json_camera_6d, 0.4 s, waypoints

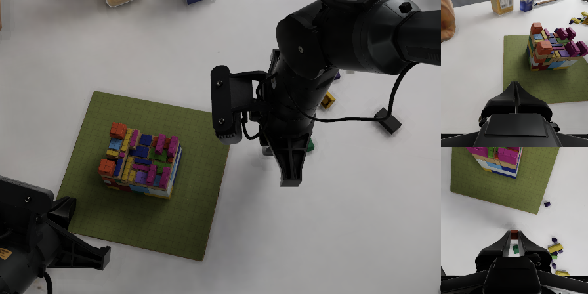R 63 -6 715, -10 42 90, -3 -91 42, 14. L -184 73 709, 23 -38 90, 96 26 -14, 0. Camera 688, -2 -40 -92
{"right": {"position": [0.063, -0.006, 0.715], "rotation": [-0.994, -0.018, -0.105, -0.027, -0.909, 0.416], "gripper": 0.014}, "left": {"position": [-0.184, 0.073, 0.709], "rotation": [0.180, -0.890, -0.419, 0.956, 0.259, -0.139], "gripper": 0.000}}

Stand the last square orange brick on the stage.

{"right": {"position": [0.015, -0.018, 0.684], "rotation": [-0.868, -0.483, 0.116, 0.490, -0.791, 0.366], "gripper": 0.000}, "left": {"position": [-0.185, 0.078, 0.712], "rotation": [0.184, -0.902, -0.390, 0.956, 0.256, -0.141], "gripper": 0.000}}
